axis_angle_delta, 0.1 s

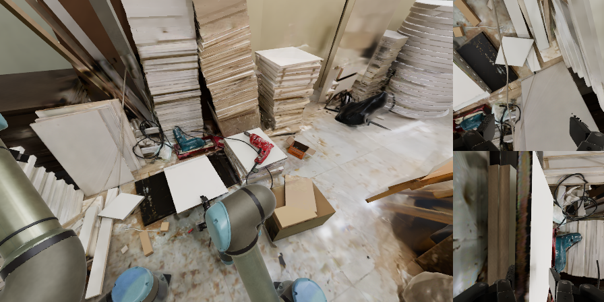R 403 128 106, 82 47 -34, 29 17 94, 44. L 265 685 562, 46 -2 -89, 1 100 -2, 88. Camera -73 -12 987, 70 2 -71, 5 -100 2

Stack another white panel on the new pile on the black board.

right position: 0.0 0.0 -2.8; rotation: -0.46 0.89 0.01 2.8; gripper: 4.4
